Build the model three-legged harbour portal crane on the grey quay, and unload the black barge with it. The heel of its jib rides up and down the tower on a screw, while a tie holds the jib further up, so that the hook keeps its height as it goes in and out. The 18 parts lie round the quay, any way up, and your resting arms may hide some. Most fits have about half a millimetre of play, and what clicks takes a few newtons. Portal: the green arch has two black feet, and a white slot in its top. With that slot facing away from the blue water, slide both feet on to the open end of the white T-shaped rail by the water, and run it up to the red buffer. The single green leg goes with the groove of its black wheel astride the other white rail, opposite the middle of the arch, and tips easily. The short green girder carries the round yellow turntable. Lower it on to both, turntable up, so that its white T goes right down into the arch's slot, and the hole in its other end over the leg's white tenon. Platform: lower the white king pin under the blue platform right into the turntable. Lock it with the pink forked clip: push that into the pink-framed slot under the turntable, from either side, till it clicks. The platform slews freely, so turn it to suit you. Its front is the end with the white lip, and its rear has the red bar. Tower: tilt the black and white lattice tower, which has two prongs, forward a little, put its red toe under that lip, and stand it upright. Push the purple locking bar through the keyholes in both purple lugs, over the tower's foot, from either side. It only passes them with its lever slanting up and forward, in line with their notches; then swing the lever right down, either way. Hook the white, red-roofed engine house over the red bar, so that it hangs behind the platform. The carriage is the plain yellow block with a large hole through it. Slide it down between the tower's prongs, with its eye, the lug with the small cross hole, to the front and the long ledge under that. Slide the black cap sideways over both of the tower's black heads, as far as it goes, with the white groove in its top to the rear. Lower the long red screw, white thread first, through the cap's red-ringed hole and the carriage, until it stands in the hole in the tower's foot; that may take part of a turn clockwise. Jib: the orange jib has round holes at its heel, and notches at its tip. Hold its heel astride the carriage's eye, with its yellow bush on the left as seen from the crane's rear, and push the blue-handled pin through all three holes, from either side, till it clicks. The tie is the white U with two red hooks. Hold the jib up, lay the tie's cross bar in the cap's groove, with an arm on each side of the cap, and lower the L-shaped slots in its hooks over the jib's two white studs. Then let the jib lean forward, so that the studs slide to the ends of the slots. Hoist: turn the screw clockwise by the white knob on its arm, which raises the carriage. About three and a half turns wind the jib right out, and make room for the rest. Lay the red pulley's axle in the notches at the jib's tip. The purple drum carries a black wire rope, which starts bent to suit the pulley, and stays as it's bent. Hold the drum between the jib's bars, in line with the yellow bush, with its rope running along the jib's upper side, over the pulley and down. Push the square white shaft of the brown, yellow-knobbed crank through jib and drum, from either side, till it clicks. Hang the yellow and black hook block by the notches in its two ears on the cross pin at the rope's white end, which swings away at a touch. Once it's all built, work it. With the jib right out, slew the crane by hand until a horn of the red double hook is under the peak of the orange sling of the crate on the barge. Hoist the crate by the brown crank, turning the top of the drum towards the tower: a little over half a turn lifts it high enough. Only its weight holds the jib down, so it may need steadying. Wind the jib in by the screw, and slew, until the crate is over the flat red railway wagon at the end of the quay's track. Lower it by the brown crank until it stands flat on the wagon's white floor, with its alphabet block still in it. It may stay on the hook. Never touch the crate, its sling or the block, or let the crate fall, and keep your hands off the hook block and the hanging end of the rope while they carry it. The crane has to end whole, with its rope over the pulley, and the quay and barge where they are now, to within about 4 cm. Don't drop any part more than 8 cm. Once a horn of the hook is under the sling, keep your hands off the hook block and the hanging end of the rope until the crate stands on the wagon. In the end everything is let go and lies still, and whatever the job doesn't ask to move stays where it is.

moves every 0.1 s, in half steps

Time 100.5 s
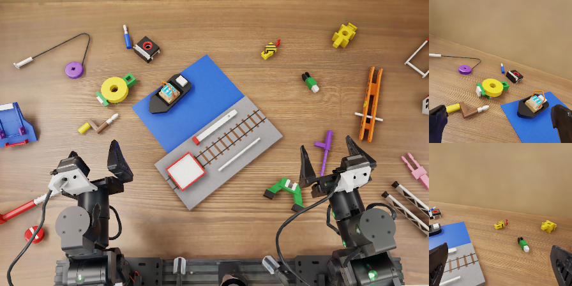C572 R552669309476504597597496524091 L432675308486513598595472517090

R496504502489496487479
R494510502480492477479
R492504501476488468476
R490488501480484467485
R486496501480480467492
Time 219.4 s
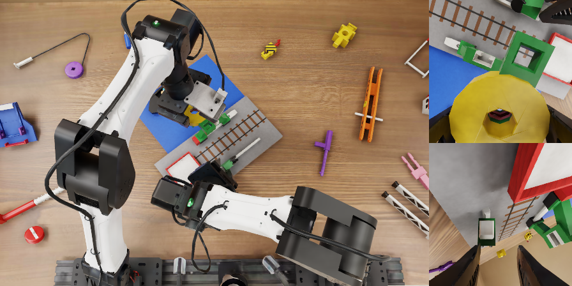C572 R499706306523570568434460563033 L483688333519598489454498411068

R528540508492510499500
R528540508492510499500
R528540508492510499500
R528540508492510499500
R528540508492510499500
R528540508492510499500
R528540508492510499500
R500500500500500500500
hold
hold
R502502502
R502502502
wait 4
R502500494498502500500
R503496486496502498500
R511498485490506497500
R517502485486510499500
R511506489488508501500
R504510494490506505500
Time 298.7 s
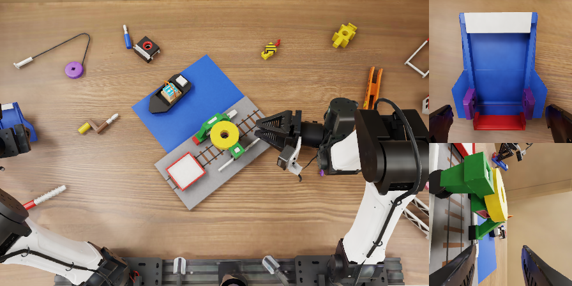C572 R521700328402510516494403522041 L366710327488583555598500521080

L493514516
L493512516
L493512516
L493512516
L495510512
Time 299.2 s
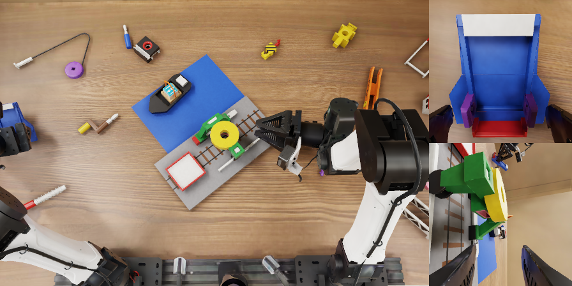C572 R521700328402510516494403522041 L365712328489583554598500520080

L496506506
L496502504
hold
hold
hold
hold
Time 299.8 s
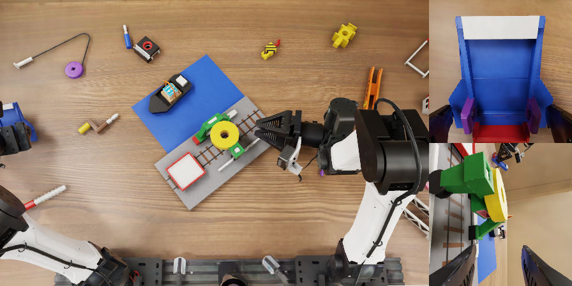C572 R521700328402510516494403522041 L365712328489583554598500520080

L500500500500500500460
L500500500500500500460
L500500500500500500460
L500500500500500500460
L500500500500500500460
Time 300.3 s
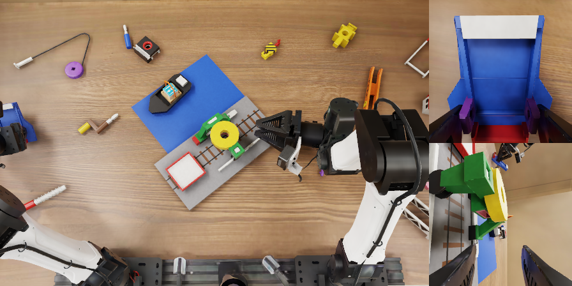C572 R521700328402510516494403522041 L365712328489583554598500520058

L500500500500500500460
L500482500
L500464500
L500448500
L498432504
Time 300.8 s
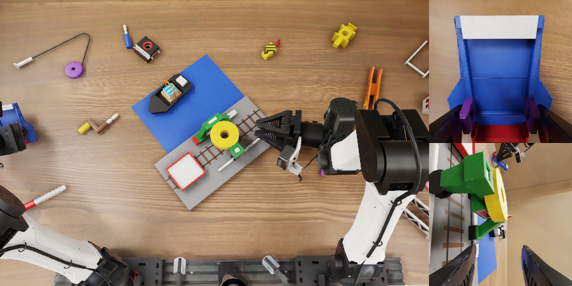C572 R521700328402510516494403522041 L366712328491585552598497520058

L496434506508500507490
L493440508509500509490
L496450506507500509490
L498458506508500507490
L498458506508500507490
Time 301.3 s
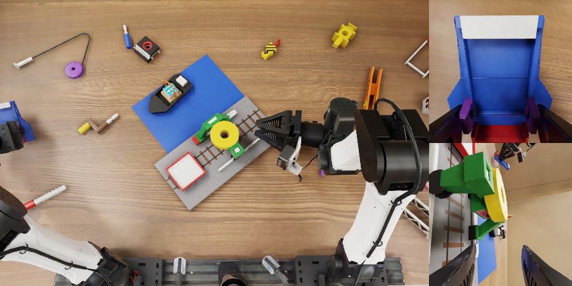C572 R521700328402510516494403522041 L365709328491585552598498521058

L498458506508500507490
L500464504506500504490
L502480502
L502494502
hold
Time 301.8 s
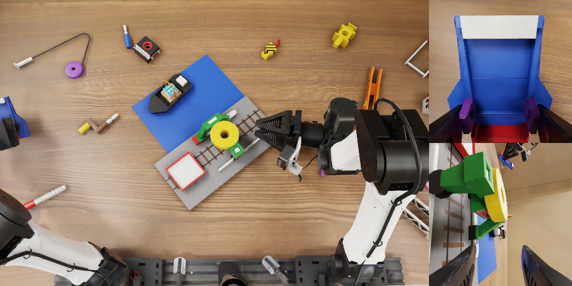C572 R521700328402510516494403522041 L365704328488583554598500521058

hold
hold
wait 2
R507494488 L525496518498500494490
R516490479 L549492538497498488490
R522484469 L564486553497498484490
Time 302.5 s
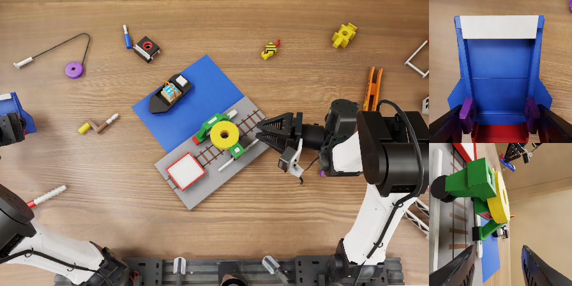C572 R522700326402511517494404526041 L371703332493584553598496519058

R518480477506498502500 L542488537499494490490
R509484485508496503500 L536486529497492490490
R503492490506496502500 L544486527495490488490
R503492492 L555482538495490488490
R503494492 L542484531497492492490
